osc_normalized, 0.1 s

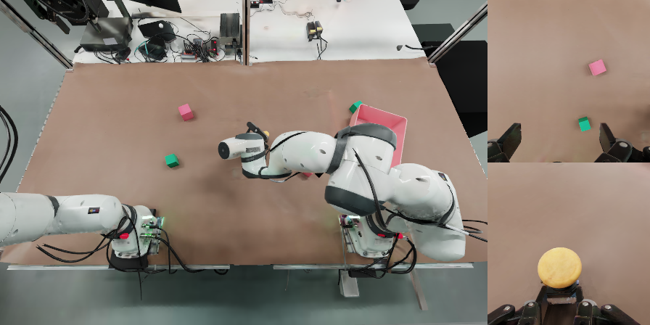R 413 -77 20, 49 -52 -70, -71 -70 2, 32. L 503 491 555, 5 2 -100, 7 -100 -1, 85. Camera -52 20 935, 35 1 -94, 0 -100 -1

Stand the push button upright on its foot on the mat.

[0.000, 0.000, 0.000, 0.003, 0.004, 0.002, -0.55, 0.000, 0.000, 0.000, 0.000, 0.000, 0.000, -0.99]
